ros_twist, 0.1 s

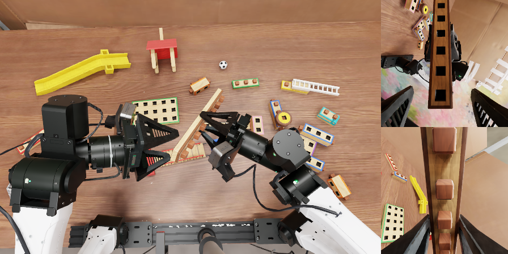R 240 2 311, 49 87 1, 42 -25 87, 31. L 168 75 371, 16 -93 -34, 38 -26 89, 73. Camera 27 32 872, 34 0 -94, -2 -100 -1

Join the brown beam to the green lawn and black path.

right_twist: {linear: {x: 0.000, y: 0.000, z: 0.000}, angular: {x: 0.00, y: 0.00, z: 0.00}}
right_gripper: {position: 0.000}
left_twist: {linear: {x: 0.010, y: -0.055, z: -0.024}, angular: {x: 0.00, y: 0.00, z: 0.00}}
left_gripper: {position: 0.074}
